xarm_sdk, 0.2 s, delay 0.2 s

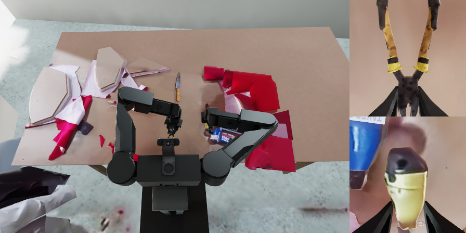R 374 -240 59, 18 0 -98, 1 100 0, 42. L 302 -11 56, -36 10 -93, 25 97 1, 25. Camera -193 -36 1201, 47 1 -88, -1 -100 -2
right.set_servo_cartesian([374.0, -240.4, 59.1, 179.9, 10.3, 179.2])
right.set_gripper_position(354)
left.set_servo_cartesian([302.1, -10.6, 55.8, 179.6, -21.9, 165.6])
left.set_gripper_position(213)

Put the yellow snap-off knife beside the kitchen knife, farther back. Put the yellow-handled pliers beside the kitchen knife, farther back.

right.set_servo_cartesian([378.4, -238.9, 60.3, 179.8, 10.3, 179.1])
right.set_gripper_position(0)
left.set_servo_cartesian([307.5, -8.0, 58.7, 179.8, -22.2, 168.2])
left.set_gripper_position(0)
